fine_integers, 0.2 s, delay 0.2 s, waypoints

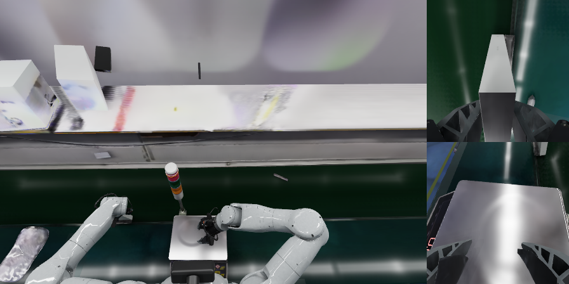R 286 2 158, -5 64 -76, 100 7 0, 58. L 405 467 138, 22 35 -91, -97 -3 -24, 22. Camera -56 -52 1235, 67 -2 -74, -2 -100 1
28601,236,15792,-17402,-18730,-6375,5751,40534,46667,13819,-19953,18503,1164,2187

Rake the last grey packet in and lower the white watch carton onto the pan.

28597,302,15800,-17466,-18661,-6395,5660,37967,46619,13967,-19689,18718,1169,0
